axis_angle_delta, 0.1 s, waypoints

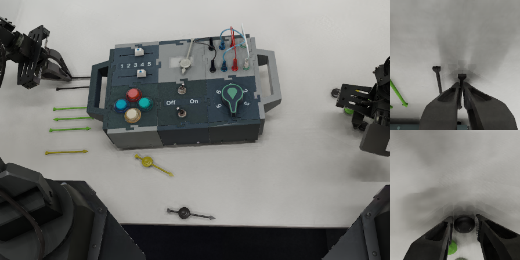R 237 -278 16, 0 0 -100, 32 95 0, 23. L 376 389 14, 0 -41 -91, 100 5 -2, 2. Camera -105 6 706, 44 9 -90, 3 -100 -8

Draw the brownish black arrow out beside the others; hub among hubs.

right position: -0.2 -0.2 -0.2; rotation: -0.18 0.54 -0.82 0.8; gripper: 2.0
left position: 0.3 0.1 0.2; rotation: 0.39 -0.91 -0.16 0.8; gripper: 0.0
